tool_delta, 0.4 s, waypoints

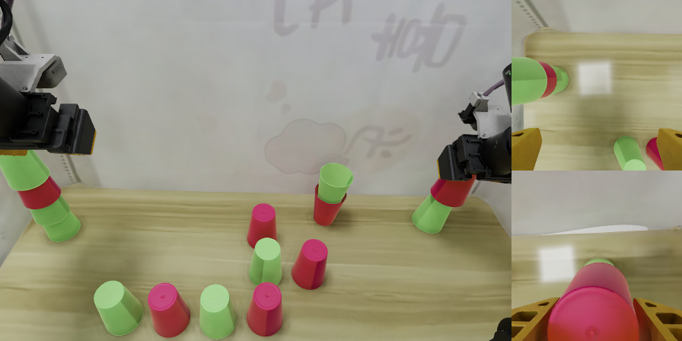R 372 390 392, 2 89 46, 100 0 -4, 47. L -271 289 326, 2 91 41, 100 -2 0, 77. Camera 544, 2 71 71, 100 -2 0

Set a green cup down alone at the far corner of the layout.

R510500491500503500490 L533441483511502480501
